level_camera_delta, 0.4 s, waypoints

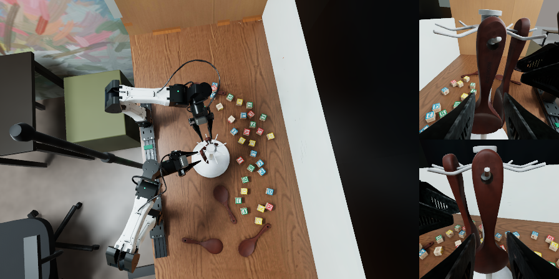R -52 914 98, 94 8 34, 34 -2 -94, 35. L -14 915 178, 27 12 -95, -96 -5 -28, 35. Camera 1261, 0 98 18, 100 0 0

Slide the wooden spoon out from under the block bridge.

R462509483507486501505 L487513548502478504502
